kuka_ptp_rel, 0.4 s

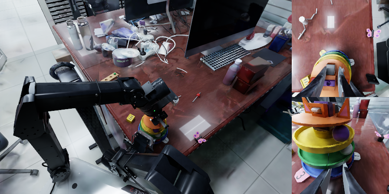R joints 76 128 76 -41 76 94, 245 27 21, 94 -24 -27, -25 -97 -1, 24. L joints -45 97 81 -44 -8 -3, 317 19 119, 41 -24 -88, -62 -78 -7, 27. Camera -43 -61 654, 61 24 -75, 36 -93 0

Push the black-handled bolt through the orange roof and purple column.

R: PTP_REL {A1 -0.04, A2 -0.15, A3 0.57, A4 -0.56, A5 3.05, A6 0.24}
R: GRIP(24.1)
L: PTP_REL {A1 -0.11, A2 -0.83, A3 1.72, A4 -2.47, A5 -0.11, A6 -0.27}
L: GRIP(27.3)
